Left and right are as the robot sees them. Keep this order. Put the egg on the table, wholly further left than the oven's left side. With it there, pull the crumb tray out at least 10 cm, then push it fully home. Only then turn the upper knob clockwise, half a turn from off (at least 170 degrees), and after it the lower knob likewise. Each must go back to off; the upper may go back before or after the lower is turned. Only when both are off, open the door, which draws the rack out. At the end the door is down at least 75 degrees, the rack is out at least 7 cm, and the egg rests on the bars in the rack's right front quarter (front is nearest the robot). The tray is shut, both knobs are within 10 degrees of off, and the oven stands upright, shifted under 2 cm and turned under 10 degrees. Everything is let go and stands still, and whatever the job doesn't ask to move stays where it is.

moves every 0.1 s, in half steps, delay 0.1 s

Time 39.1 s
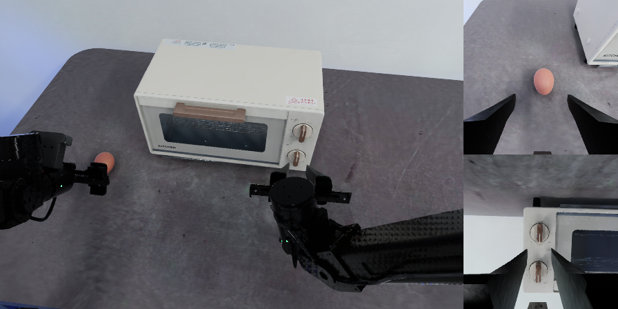C551 R530624347523527593403502523033 L425634355508564577599502488077

R450450490493522591491
R444450488490528606491
R441452491487534612488
R439454493483540613492
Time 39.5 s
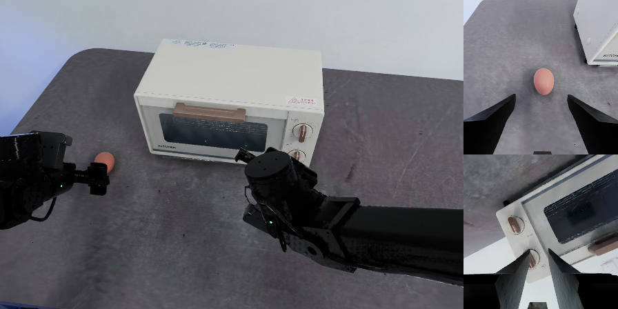C551 R522611347517543589425447540021 L425634355508564577599502488077

R441456497481546613490
R441462499479548611493
R446468504477552609493
R447470508476556608500
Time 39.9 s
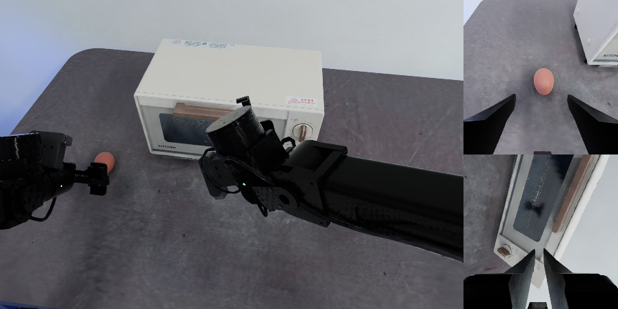C551 R514602348508558581480422559010 L425634355508564577599502488077

R449476512474562604492
R454482516472564600495
R462492521471568596500
R471496526471570592500
